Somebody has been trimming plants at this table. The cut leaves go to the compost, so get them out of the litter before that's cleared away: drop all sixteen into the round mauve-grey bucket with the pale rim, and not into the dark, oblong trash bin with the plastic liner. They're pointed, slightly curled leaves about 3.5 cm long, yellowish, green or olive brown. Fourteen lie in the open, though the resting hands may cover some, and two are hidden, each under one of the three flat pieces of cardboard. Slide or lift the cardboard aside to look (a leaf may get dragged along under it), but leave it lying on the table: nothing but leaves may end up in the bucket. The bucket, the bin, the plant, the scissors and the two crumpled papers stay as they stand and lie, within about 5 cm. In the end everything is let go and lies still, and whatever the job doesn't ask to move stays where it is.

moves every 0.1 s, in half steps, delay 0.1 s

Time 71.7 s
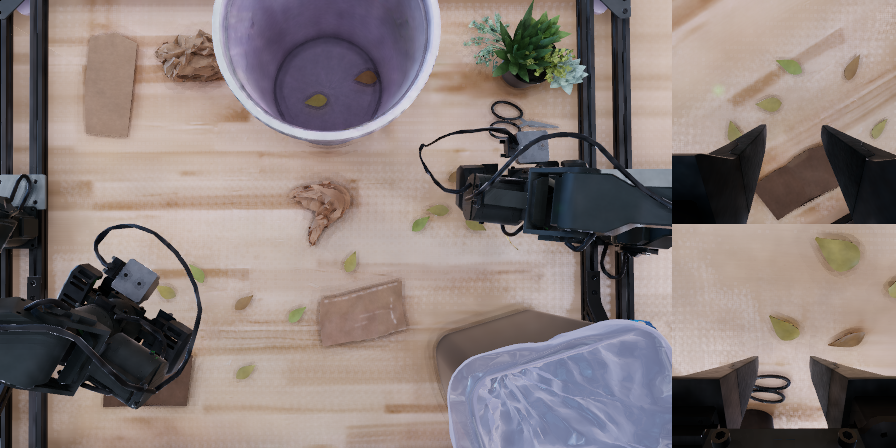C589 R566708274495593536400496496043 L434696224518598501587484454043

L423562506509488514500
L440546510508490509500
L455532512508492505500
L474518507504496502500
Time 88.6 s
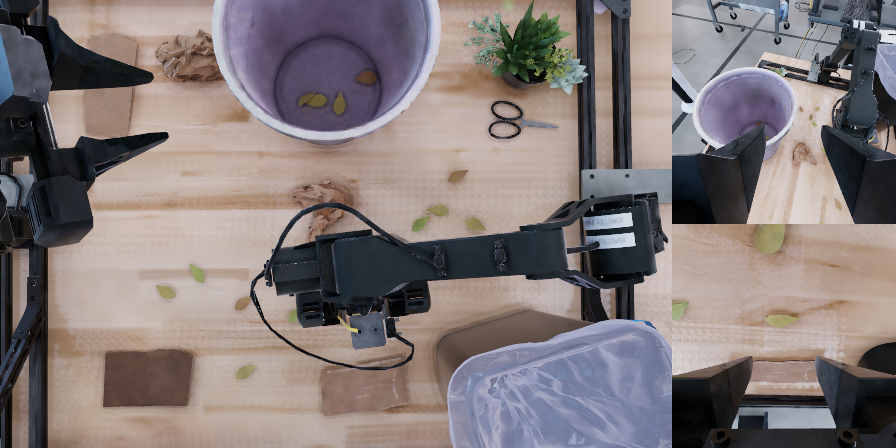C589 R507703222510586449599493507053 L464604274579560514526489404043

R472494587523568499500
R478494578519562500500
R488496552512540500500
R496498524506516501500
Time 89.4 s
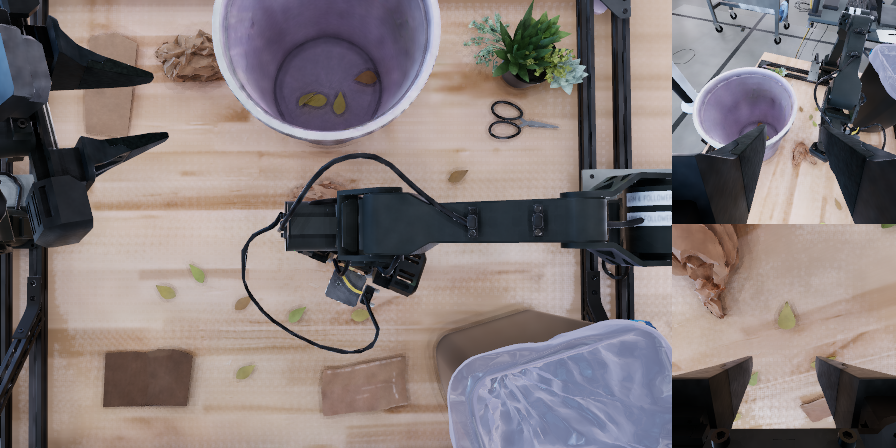C589 R502702240490593465592496461053 L464604274579560514526489404043

L502514489500504504500
L508546457501516516500
L508590416502532532500
L498628385505546544500
L476650366509556551500
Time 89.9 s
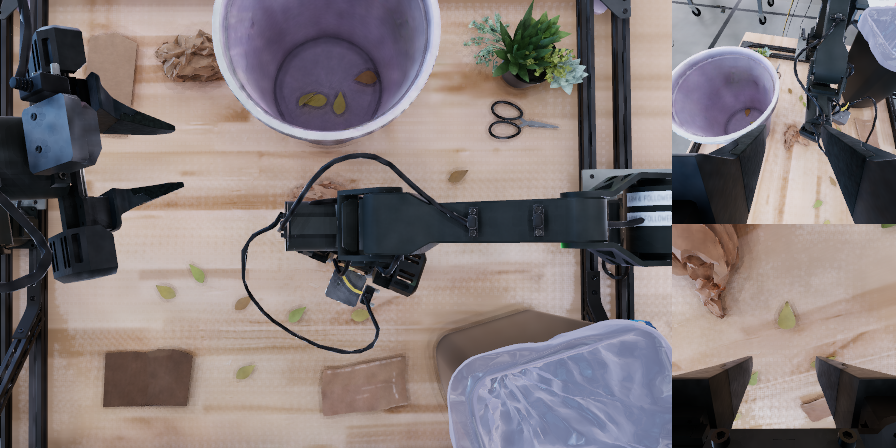C589 R502701240489593465592496461053 L465617263570571503513492401043

L451656363513562554500
L430650374515562554500
L418630398516554547500
L424600430514544536500
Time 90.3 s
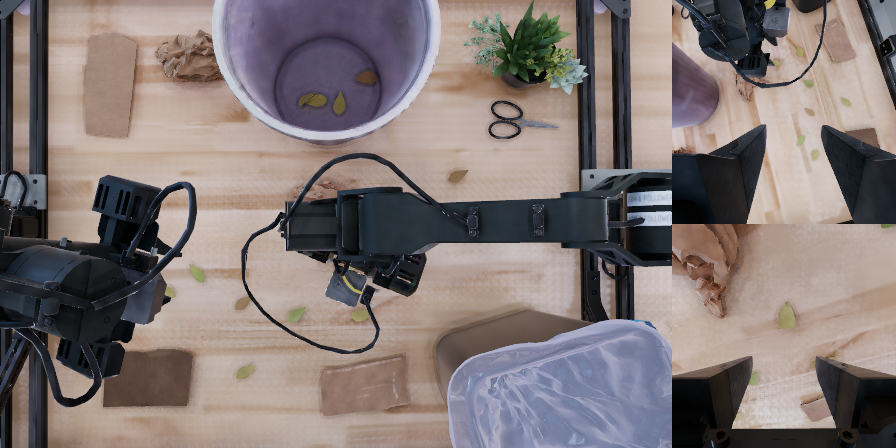C589 R502701240489593465592496461053 L454646236537592488473498404043

L449560461508528521500
L479524485504512510500
L495504496
hold
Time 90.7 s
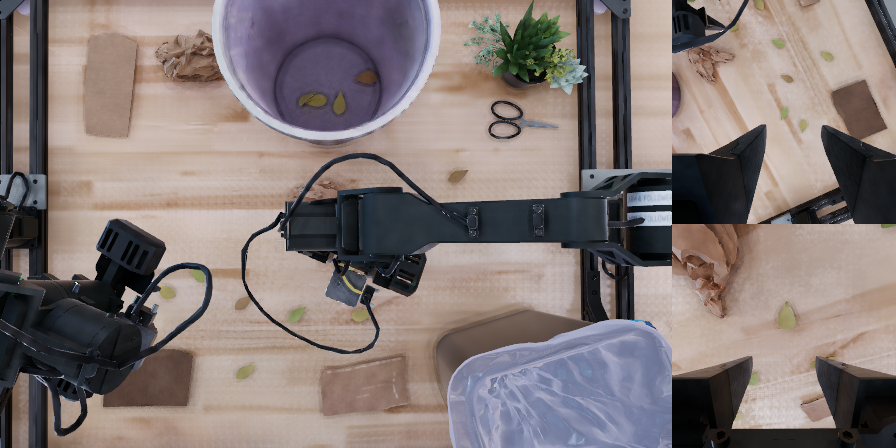C589 R502701240489593465592496461053 L445657229522597488457498410043

hold
hold
L504510500
L514540500501500502500
L526578500502500506500
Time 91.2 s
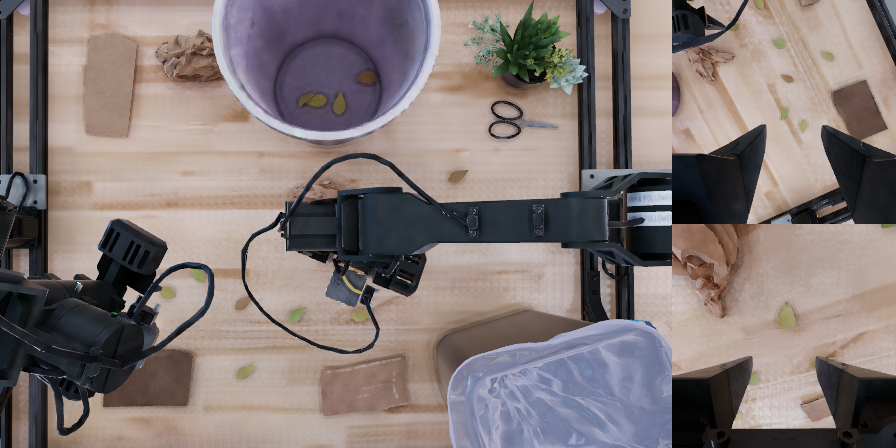C589 R502701240489593465592496461053 L446660229522597488457498410043

L530612502502500511500
L523634507503502512500
L510644512503502512500
L495640515502502511500
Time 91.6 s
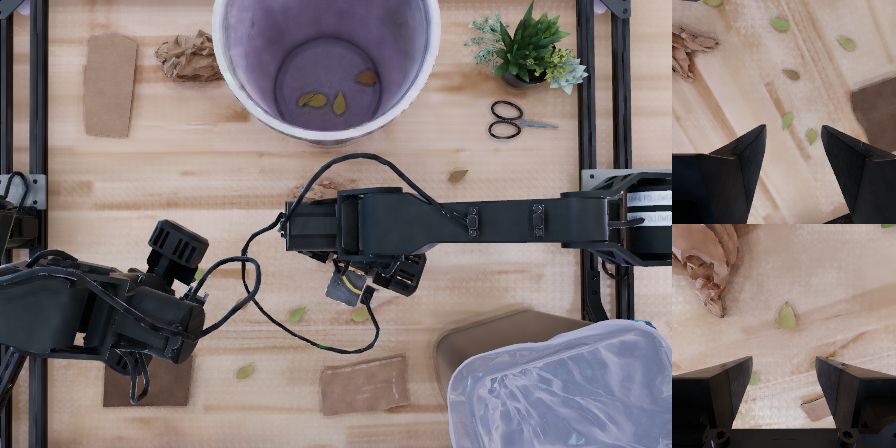C589 R502701240489593465592496461053 L450681230515598489457497410043

L485626517502502511500
L481598515501502509500
L485560510
L493524504
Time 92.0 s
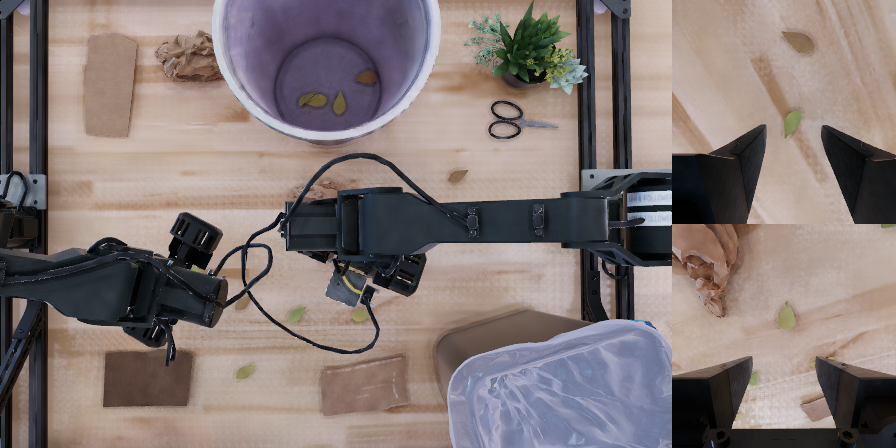C589 R502701240489593465592496461053 L447704234509599490457495410043

L497504499
hold
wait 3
R500512500500500500491 L500508500500504500500
R500524500500500500491 L500516500500508500500
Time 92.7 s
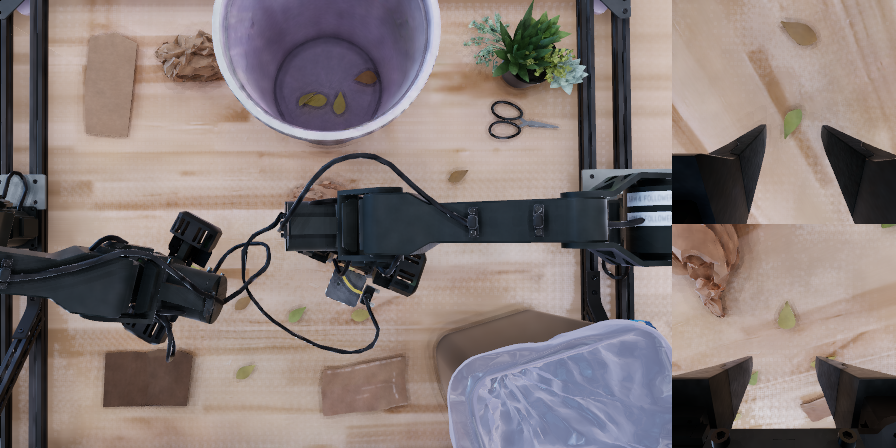C589 R502702240489593465592496461052 L446706234508599490456495410043

R500530500500500500494 L498522501500510500500
R503530501 L499520498500508500500
R501532502 L501520497500510500500
R501526502 L499516498500508500500
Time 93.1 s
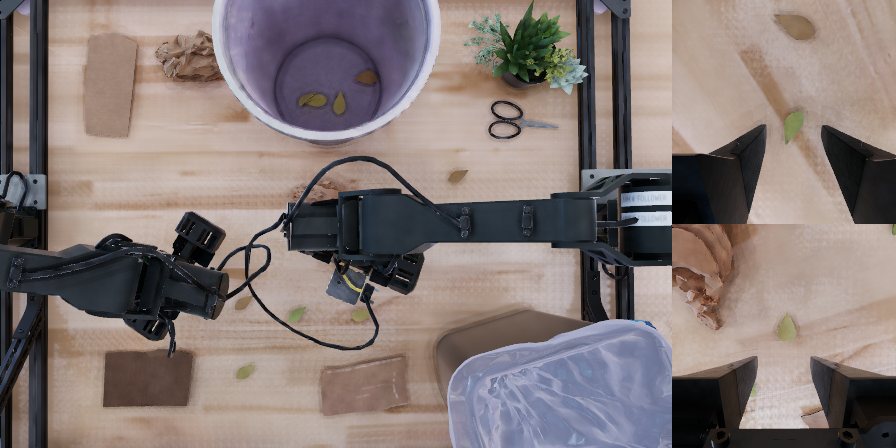C589 R503707240489593465592496461045 L446709234508599489451494413043

R501524502 L498516501501510502500
R501526502 L500516500503514501500
R502532499 L500518500500516500500
R500520500 L500512500500512500500
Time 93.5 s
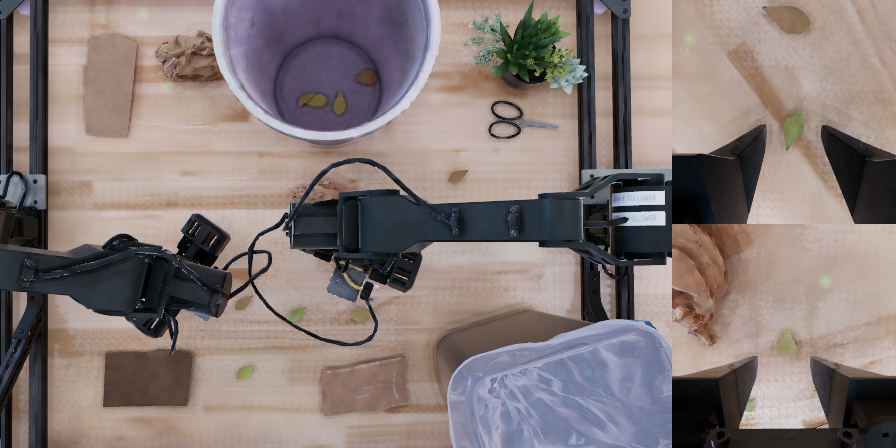C589 R503712241489593465592496461045 L446712234507599489444495417043

R500514500 L500512500500508500500
R502514499 L500512500500510500500
R502512499499500498460 L500510500500508500460
R500504500499500498460 L500504500500504500460
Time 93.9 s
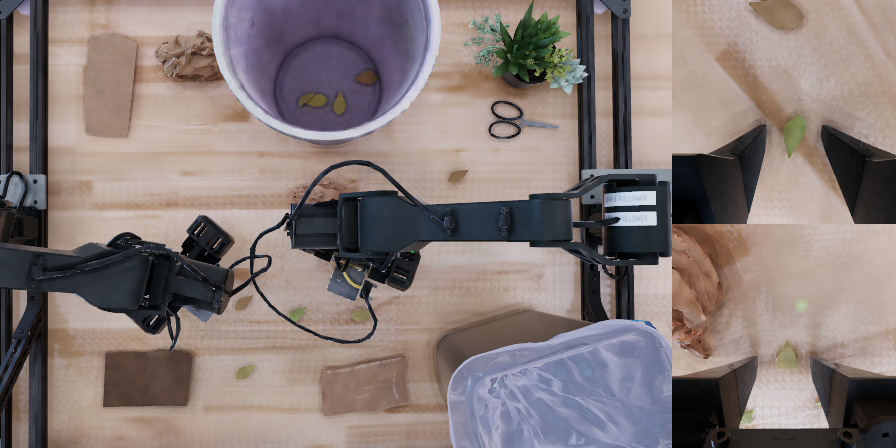C589 R503715240489593465592496461032 L446715234506599488437495422031

R500502500500500500469 L497502499500500500469
R503502501502500499486 L497502499501500502485
R504504500501500497487 L497502499501500502485
R503504501501500497487 L500502500500500500486
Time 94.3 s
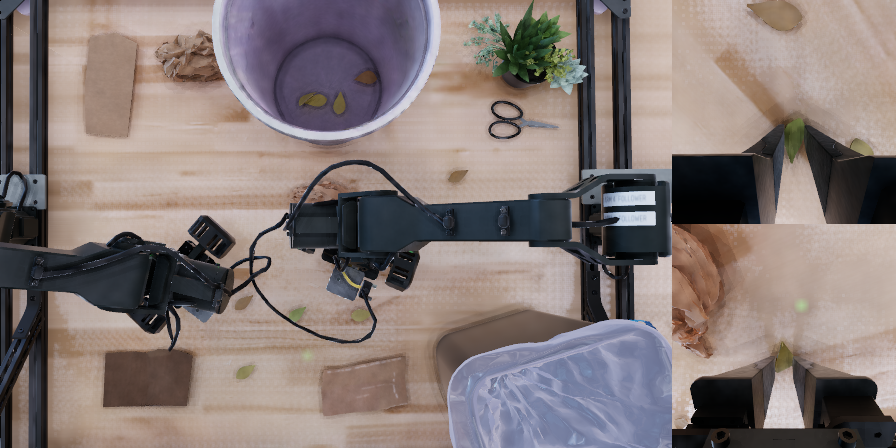C589 R502715240489593465592496461014 L446715234506599488437495422015

R500476500 L497478499
R502452499 L498454501
R500424500 L501424528
R498408501 L500410557
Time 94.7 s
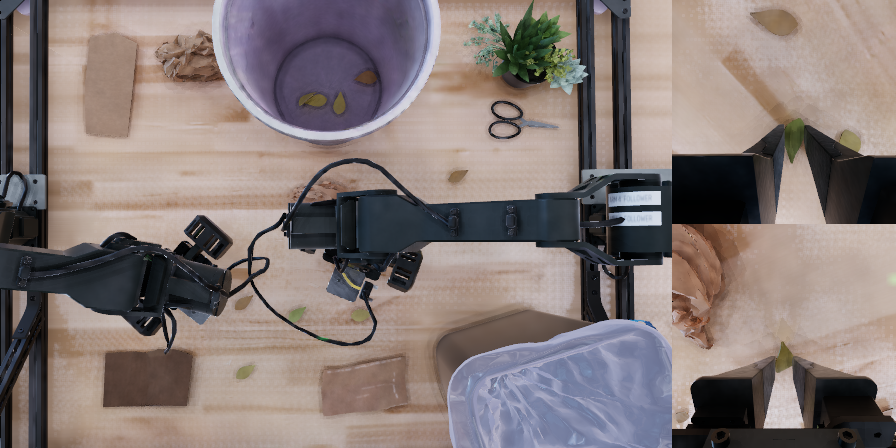C589 R503710241491593465592494461014 L446709234506599488438494422015

R497440499 L501440542
R500478500 L500480514
hold
hold
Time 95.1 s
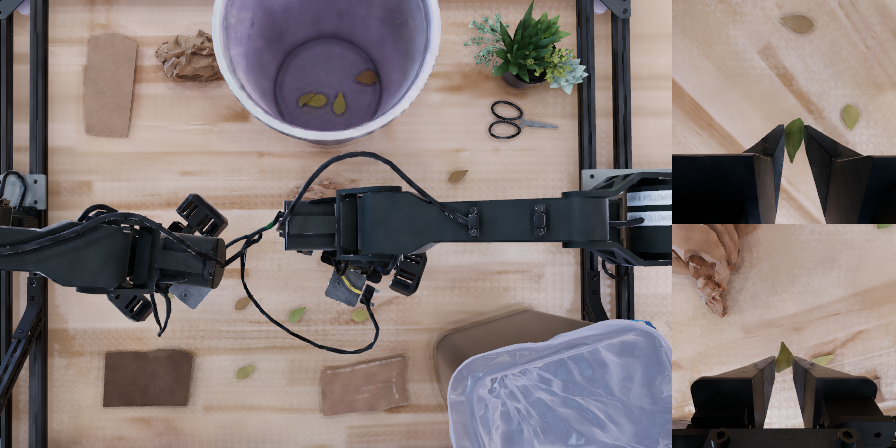C589 R503700241490593465592495461014 L446700240506599488437494422015

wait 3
R499476498499510506490 L502476499500496496490
R497452499498518508490 L502454499502492492490
R498424501498530508490 L503424501502486485490
R498412501499536510490 L501412502504484483490
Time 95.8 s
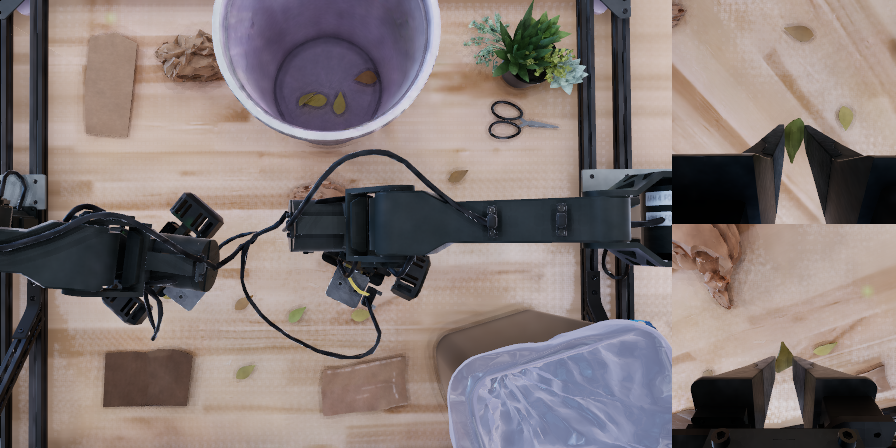C589 R502694241484593466588498453014 L446694240510599488440497420015

R498404504499538513490 L509404511503484482490
R500404507498538511490 L517404523504482481490
R502408525498538511490 L525410539503482479490
R505414537498538511490 L532412551503482479490
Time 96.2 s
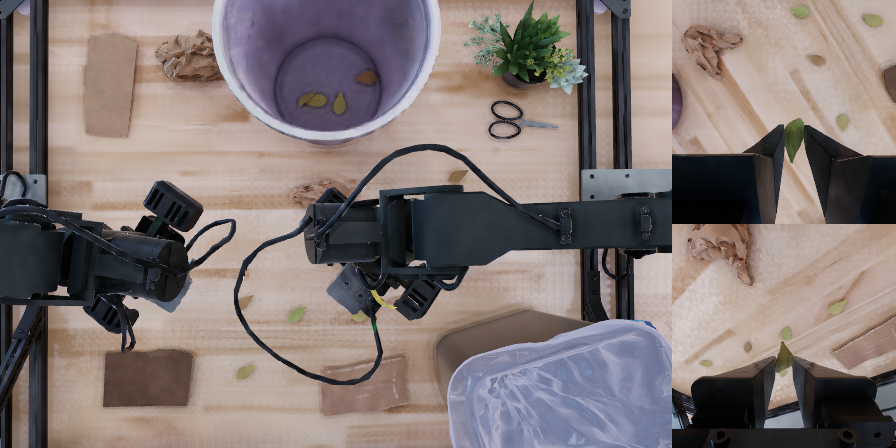C589 R503673243467590472571504430014 L450673244526596494452507413015

R505422553498538511490 L539420561503480479490
R505426561499538513490 L542426566503482479490
R507432567499538513490 L546434573503482479490
R509436570498538511490 L549436573503482479490
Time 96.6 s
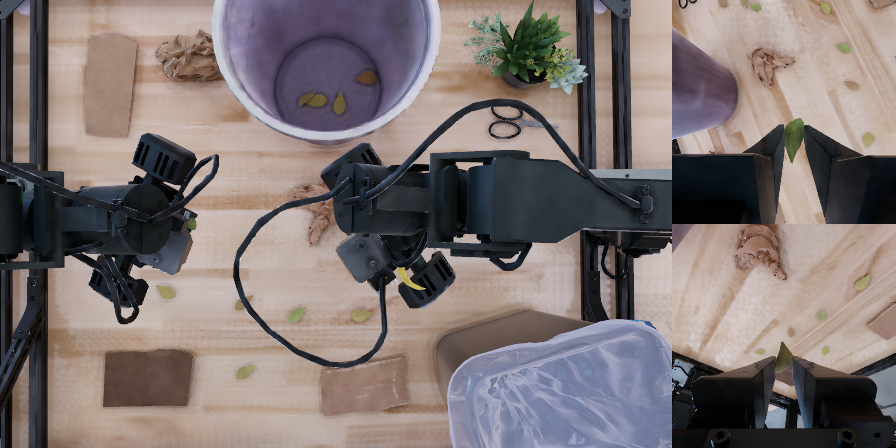C589 R504658255453587482550509414014 L459658257540592500466515407015

R509440575498538511490 L549440573503482479490
R509444577498538511490 L547444574504482481490
R510448579498538511490 L546448573504482481490
R509448582498538511490 L545450571503482482490
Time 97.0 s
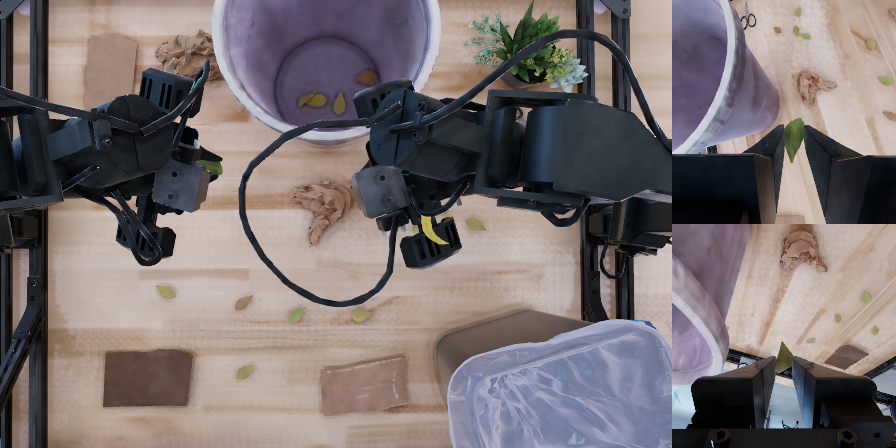C589 R506647271444583495524511404014 L468647272552585508480521404015

R511448581499538513490 L546448568503484482490
R511448581499538513490 L544448569503484482490
R509448582498538511490 L544448569503484482490
R509448582498538511490 L544450569503484482490
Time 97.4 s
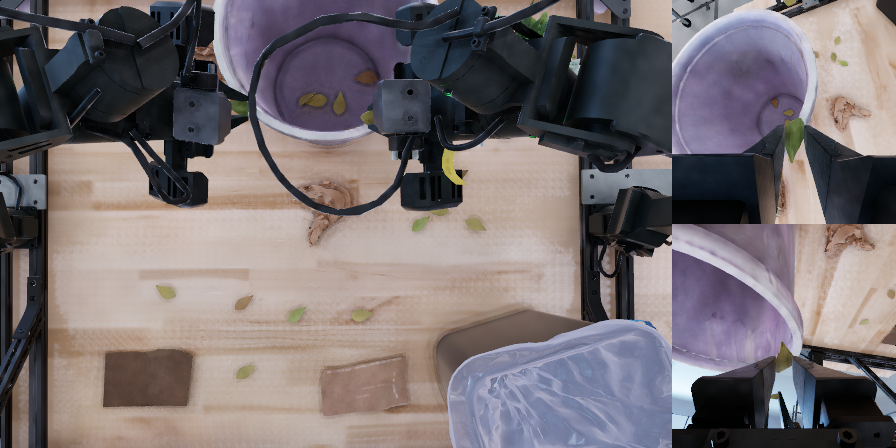C589 R509638285438578508501511401014 L477639285560579515492524403015

R511450581498538511490 L543448568504484481490
R510450579498538511490 L544448569504482481490
R508458568499532510490 L538456556502486485490
R508468557500526507490 L530464547501488487490
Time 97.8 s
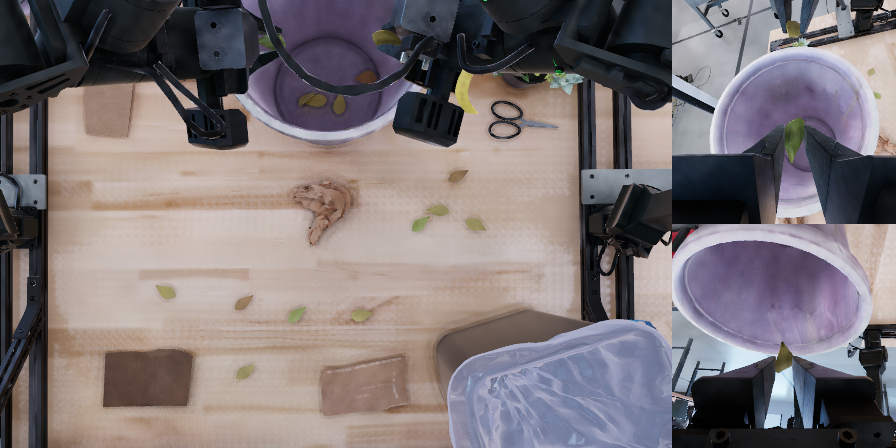C589 R511628301437574524474509404014 L486629298567570524507526404015

R504484528499514503519 L516482525500494493518
R503494508498504501519 L505494508501498497518
R501498497500500500516 L500500500500500500515
hold
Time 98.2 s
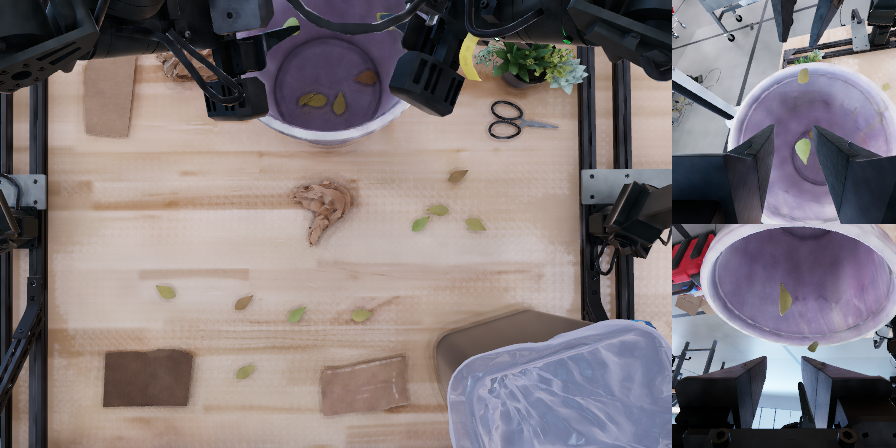C589 R512625306438572529465508406030 L489626303569568527512526404030

hold
hold
hold
R521480477494502506512 L483480473502506499512
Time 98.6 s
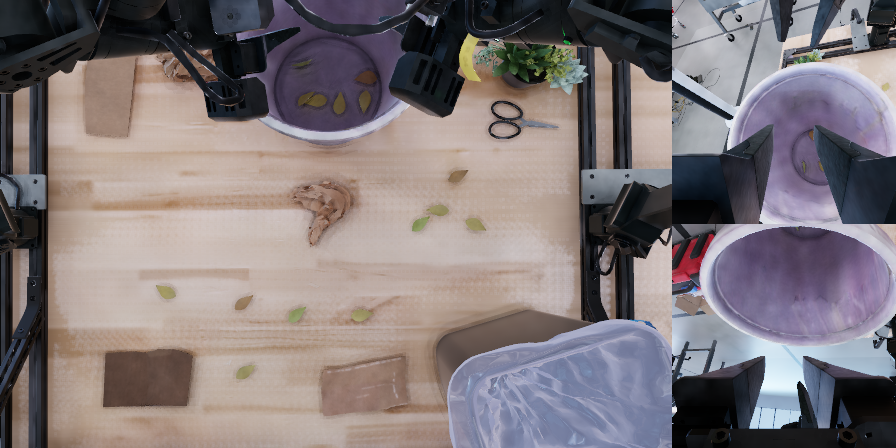C589 R512625306438572529465508407032 L489626303569568527512526404031

R541460453491504513512 L464460447503512498512
R560444434487508517508 L450444425505516497508
R565438428486508519500 L446440418507516496500
R540464455490506511500 L467462448503510498500
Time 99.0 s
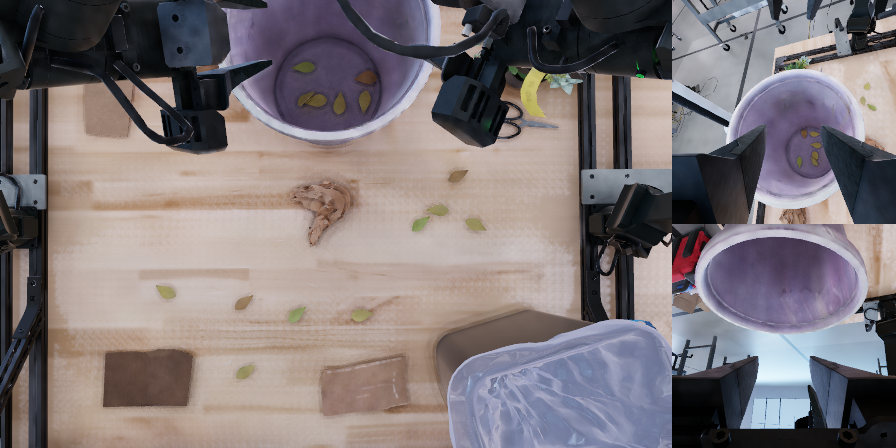C589 R521617296433569528462499408043 L482618292572566523504528404043

R515488486 L489486483
L500502504
hold
hold
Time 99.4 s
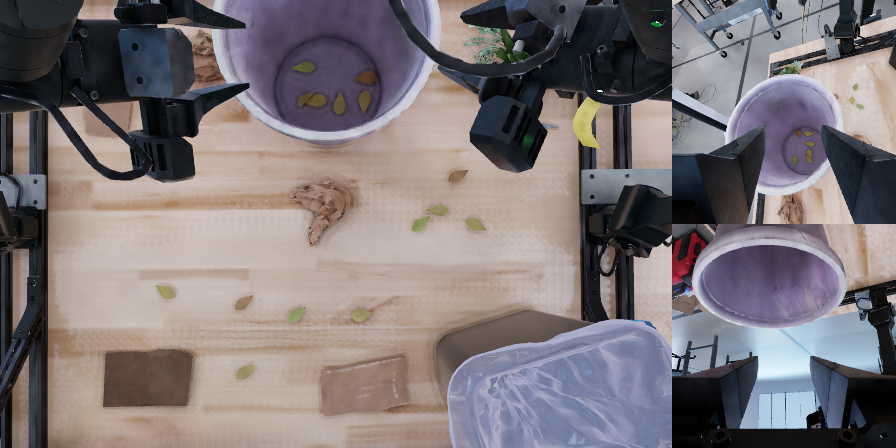C589 R524614292431567527460495409044 L479615288573565521502529404043

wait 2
R499504498
R496514493496500498500
R492532488492502495500
R492546479488502493500
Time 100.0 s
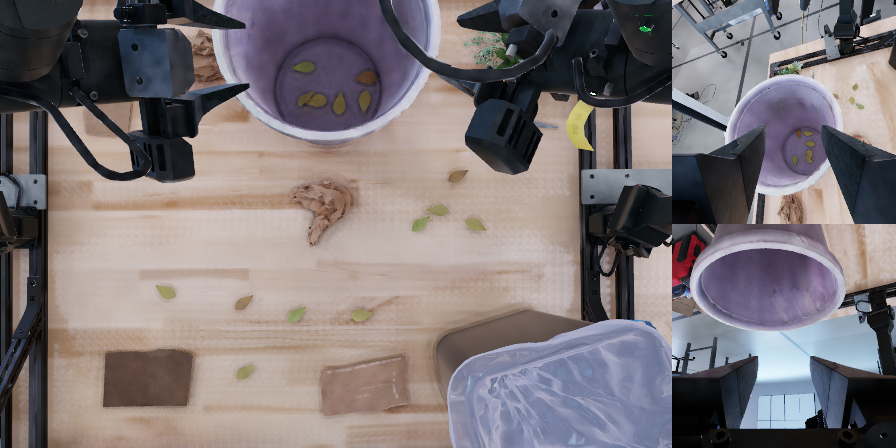C589 R524616292432568526460495409044 L479614288573565521502529404043

R492564472484504489500
R493578467481506486500
R499590461480506484500
R503602456481508481500
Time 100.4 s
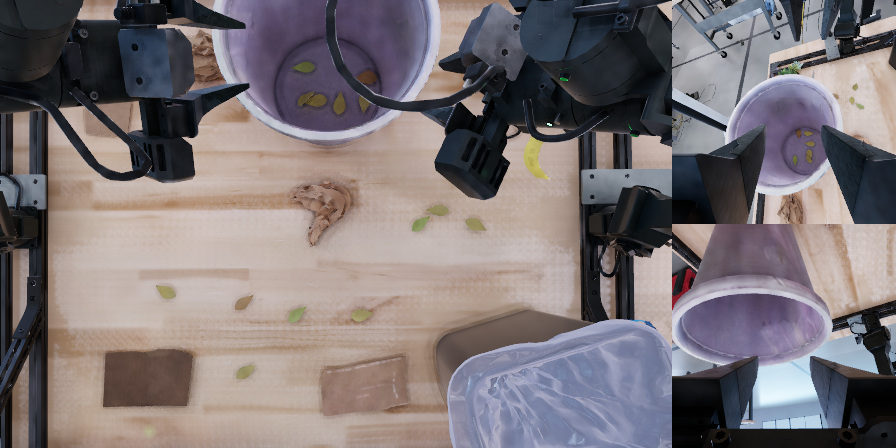C589 R523630286438576520456488411044 L479615288573565521502529404043

R511610450481508481500
R520618449482510479500
R531622447483510477500
R542624447485512476500
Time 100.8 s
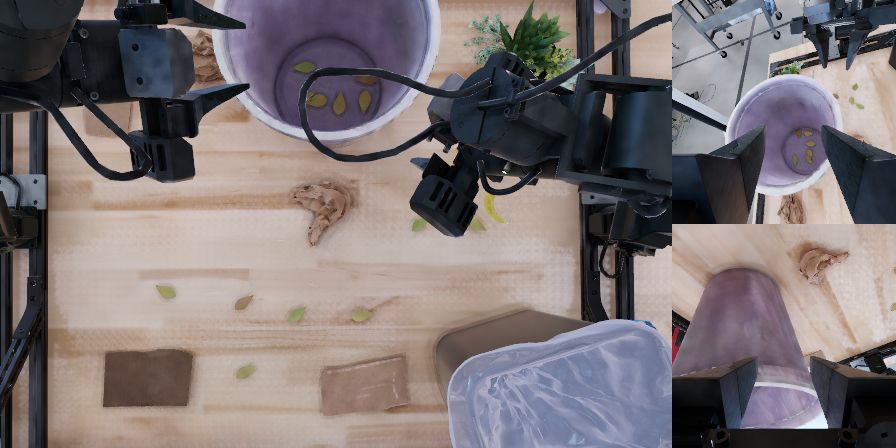C589 R526652275451586513449484416044 L479615288573565521502529404043

R550624449487512475500
R558622454489512476500
R566614458491512478500
R569606463493512478500
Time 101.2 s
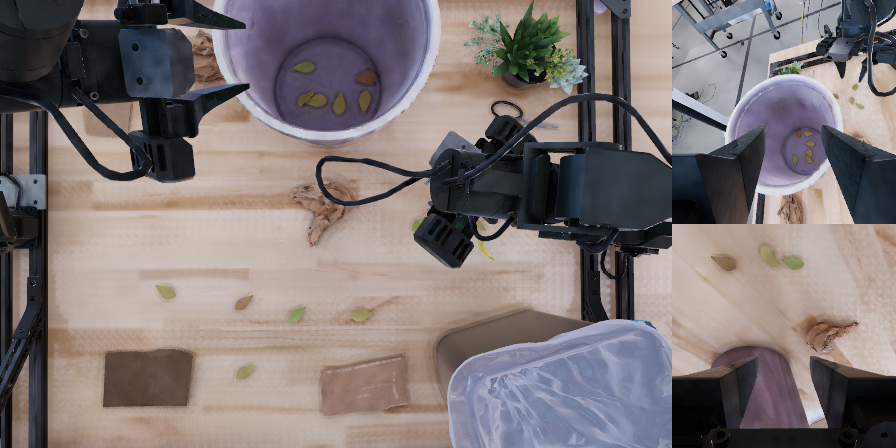C589 R537676265467594509440487421044 L479615288573565521502529404043

R571596469497512481500
R568586476498510482500
R562572482498508485500
R552556488500508488500
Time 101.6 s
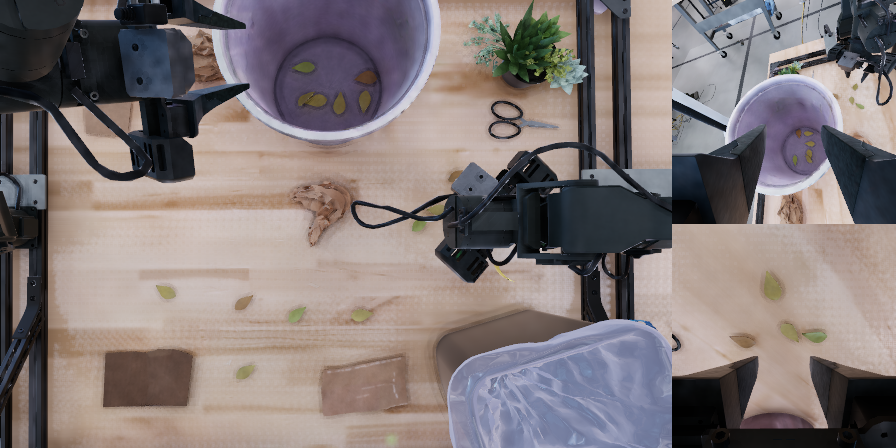C589 R552696259482598509432494427044 L479615288573565521502529404043

R538540493500506493500
R523522495
R509508499
hold
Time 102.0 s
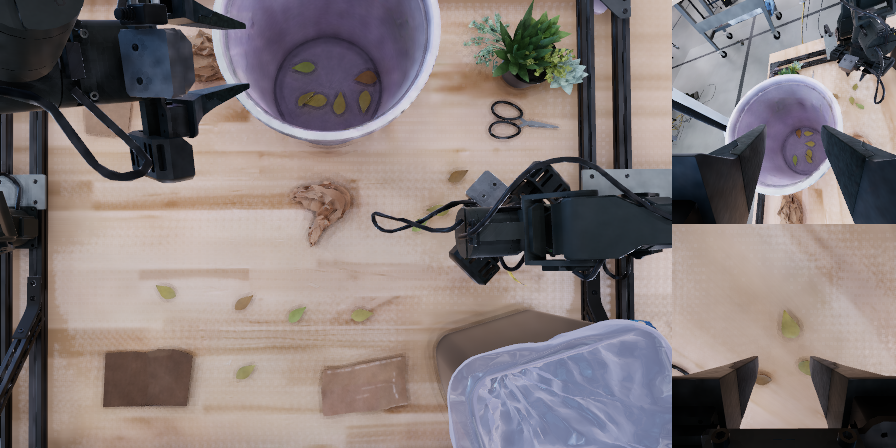C589 R558701258486599509430497429044 L479615288573565521502529404043

hold
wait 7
L501504497
L505518485499504503500
L513540468496510509500
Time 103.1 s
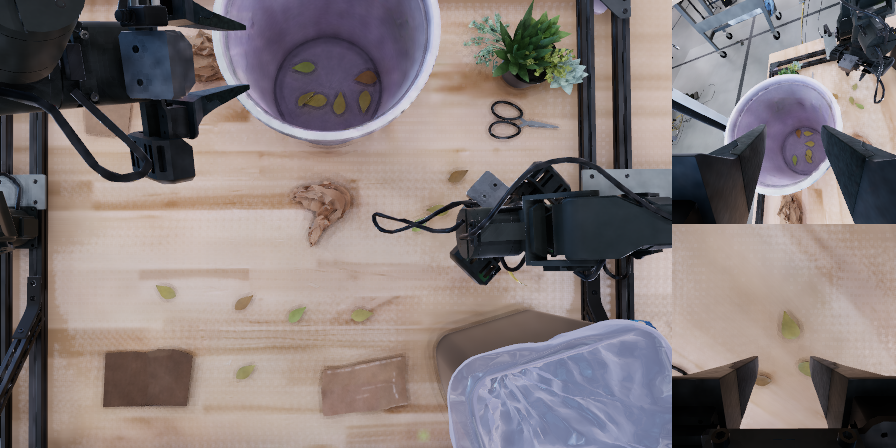C589 R558701258486599509430497429044 L479615287573565521501529404043

L517560452495514515500
L515578438495518518500
L513594423494522520500
L505610411493524526500
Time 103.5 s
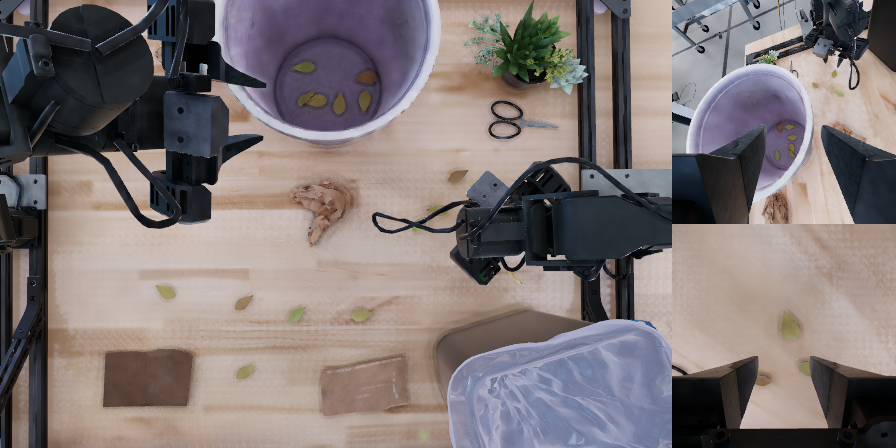C589 R558701258486599509430497429044 L482630275566574510486525404043

L494622402494526528500
L479630397495528529500
L464634395495530529500
L448638396496530531500
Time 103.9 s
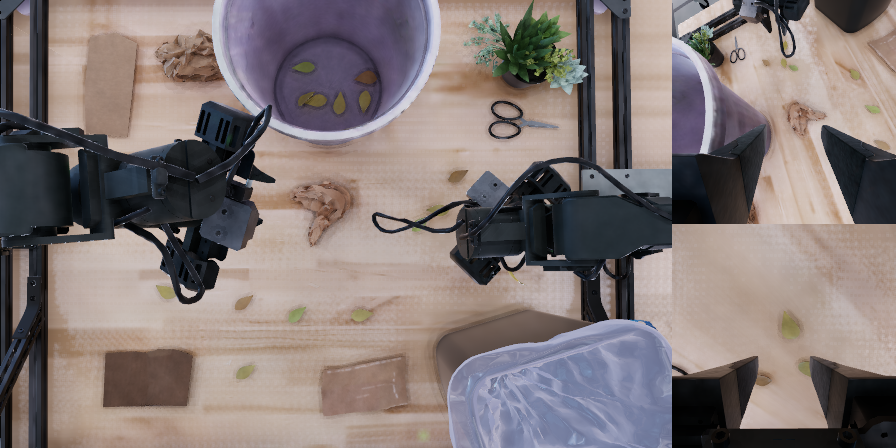C589 R558701258486599509430497429044 L479652257553585497467518407043

L431638399497530533500
L419634409500528533500
L407626421502528529500
L402616435504526528500
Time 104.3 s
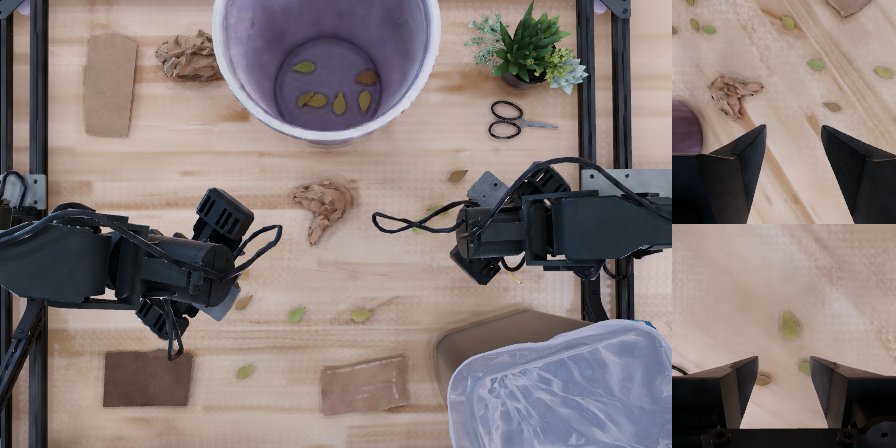C589 R558701258486599509430497429044 L463679238531594488446507416043

L400608447503526527500
L404592461503522524500
L413576475503518519500
L425560483504514517500
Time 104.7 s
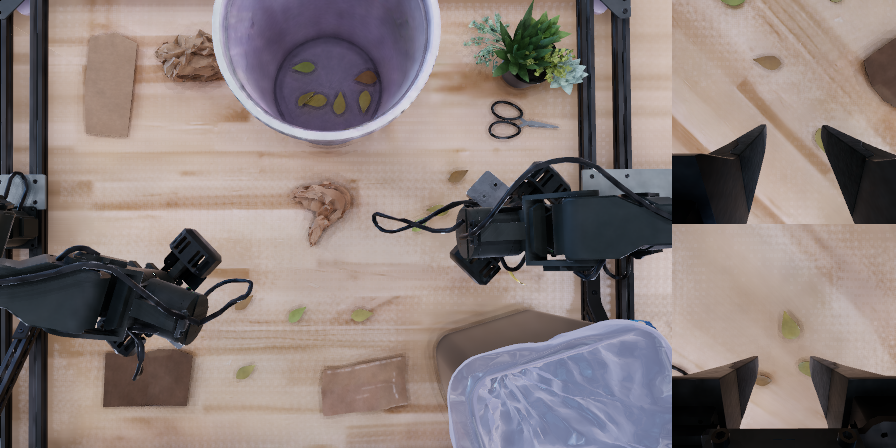C589 R558701258486599509430497429044 L444698228512598486432498426043

L444544490503512512500
L468524494502508506500
L486510497
L497502499
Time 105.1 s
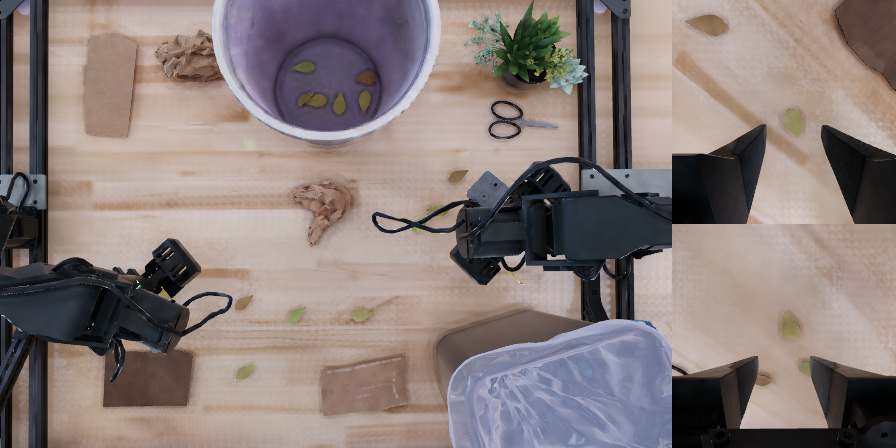C589 R558701258486599509430497429044 L434705226504599487428494431043

hold
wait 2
R500512500 L499510498500494500500
R500524500 L498518501500488500500
R502530499 L498522501500488500500
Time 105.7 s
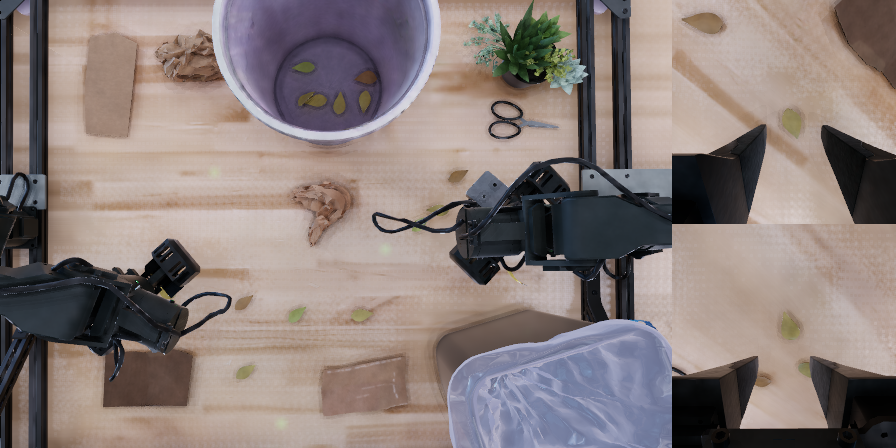C589 R558703258485598509430496429044 L434707226505599487430494429043

R502530499 L498520501500488500500
R500530500 L500520500500488500500
R500522500 L500514500501490502500
R500522500 L500514500499488503500
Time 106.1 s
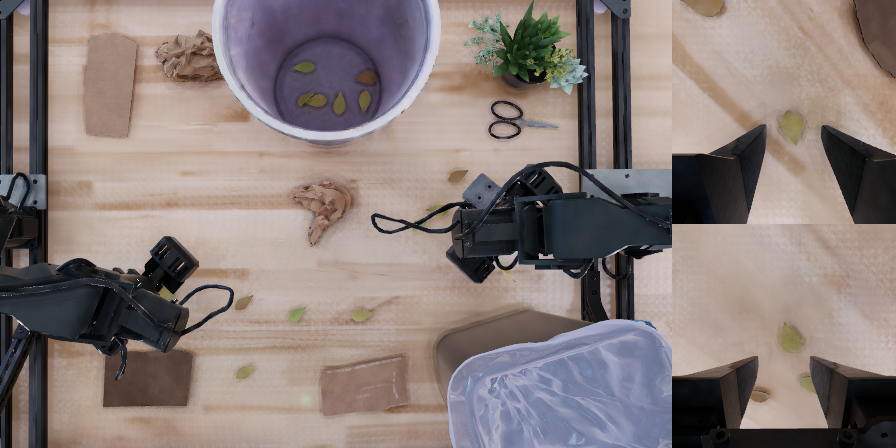C589 R558708258485598509430496429044 L433710226506599488435495424043

R499526498 L500514500500482500500
R500530500 L498518501500478500500
R500520500 L498512501500486500500
R500514500 L500510500498488501500
